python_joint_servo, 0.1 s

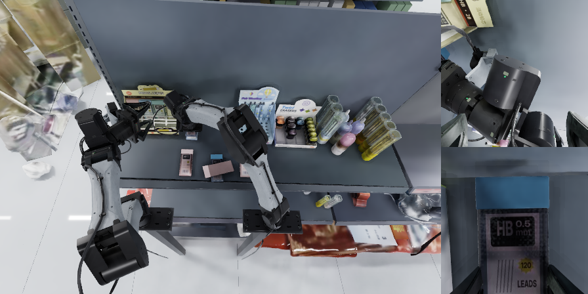R joints 45 126 96 -41 17 43, 381 85 36, 42 1 -91, 0 -100 -2, 47. L joints 24 45 32 -9 55 -72, 280 203 246, 81 -54 -22, 18 -12 98, 75. Camera -181 -26 844, 50 -1 -87, 2 -100 3
right.servo_j([0.792, 2.202, 1.668, -0.711, 0.296, 0.750])
right.gripper.move(0.047)
left.servo_j([0.412, 0.793, 0.564, -0.155, 0.963, -1.252])
left.gripper.move(0.075)

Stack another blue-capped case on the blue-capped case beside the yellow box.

right.servo_j([0.791, 2.231, 1.680, -0.726, 0.296, 0.748])
right.gripper.move(0.037)
